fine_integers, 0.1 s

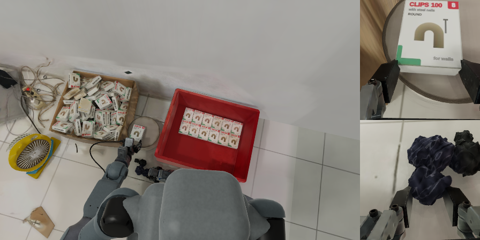R 170 253 21, 10 72 -68, 99 -14 -1, 35. L 354 327 126, 72 -8 -69, -11 -99 0, 63. Camera 60 45 1466, 31 2 -95, 7 -100 0
17021,25267,2135,-18739,-16238,-8095,3494,35445,32706,12612,28444,-1559,12130,6310

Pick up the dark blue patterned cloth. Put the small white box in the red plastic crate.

17116,25263,2134,-18737,-16236,-8095,0,35456,32709,12604,28462,-1560,12094,2196
